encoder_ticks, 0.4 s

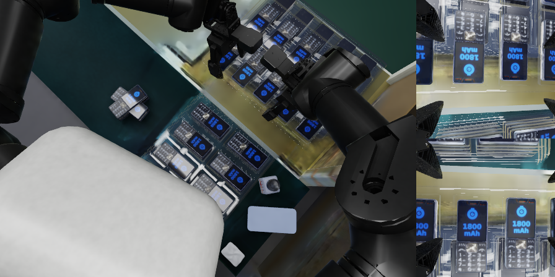R joints -102 -3 136 -67 -72 29 36, 511 -16 106, 0 16 -99, 100 3 0, 92. L joints -82 42 -103 -82 33 30 -48, 508 164 97, 1 -33 -94, -100 -2 -1, 92. Camera 183 -34 891, 13 12 -99, 69 -73 0
893,2018,3595,1280,1229,2382,2459,92,1118,2524,871,1112,2421,2388,1503,92

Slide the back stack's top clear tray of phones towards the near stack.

893,2018,3595,1280,1229,2382,2459,92,1133,2513,865,1136,2411,2371,1504,92
